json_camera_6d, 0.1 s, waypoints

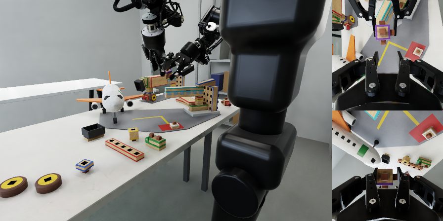R 8 -149 770, -68 72 -12, 68 56 -47, 43. L -28 -154 707, 9 61 79, 65 56 -51, 41. Camera 296, 0 -96 -29
{"right": {"position": [0.008, -0.149, 0.770], "rotation": [0.269, 0.404, 0.874, 0.680, 0.563, -0.469], "gripper": 0.043}, "left": {"position": [-0.028, -0.154, 0.707], "rotation": [0.752, -0.560, 0.349, 0.653, 0.561, -0.508], "gripper": 0.041}}

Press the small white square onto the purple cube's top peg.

{"right": {"position": [0.041, -0.174, 0.796], "rotation": [0.258, 0.418, 0.871, 0.681, 0.561, -0.471], "gripper": 0.000}, "left": {"position": [-0.017, -0.118, 0.712], "rotation": [0.799, -0.499, 0.335, 0.587, 0.529, -0.613], "gripper": 0.058}}
